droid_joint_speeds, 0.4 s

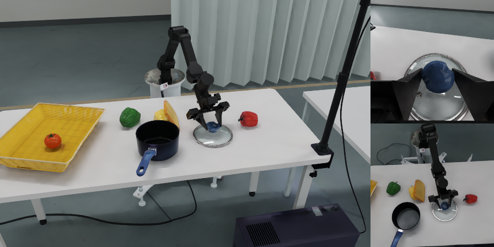R joints 14 127 81 8 0 0, 566 139 49, 77 19 -61, 24 -97 0, 59. Camera 1706 -176 840, -82 14 -55, 16 99 1

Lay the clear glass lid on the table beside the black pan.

[0.00, -0.03, 0.00, -0.01, 0.00, -0.01, 0.00]
